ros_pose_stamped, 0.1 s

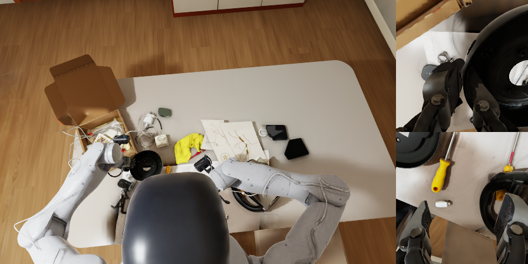R 311 -133 145, 7 5 -100, 58 -81 0, 79. L 437 261 97, 10 -13 -99, -8 -99 13, 3. Camera 74 -46 1225, 41 -1 -91, -6 -100 -2
right_pose: {position: {x: 0.3107, y: -0.1330, z: 0.1448}, orientation: {x: -0.952, y: -0.304, z: -0.042, w: 0.012}}
right_gripper: {position: 0.0795}
left_pose: {position: {x: 0.4369, y: 0.2614, z: 0.0970}, orientation: {x: 0.996, y: -0.039, z: 0.052, w: 0.065}}
left_gripper: {position: 0.0033}

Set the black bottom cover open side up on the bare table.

right_pose: {position: {x: 0.3107, y: -0.1329, z: 0.1449}, orientation: {x: -0.952, y: -0.304, z: -0.042, w: 0.012}}
right_gripper: {position: 0.0800}
left_pose: {position: {x: 0.4313, y: 0.2684, z: 0.0965}, orientation: {x: 0.996, y: -0.039, z: 0.053, w: 0.065}}
left_gripper: {position: 0.0000}
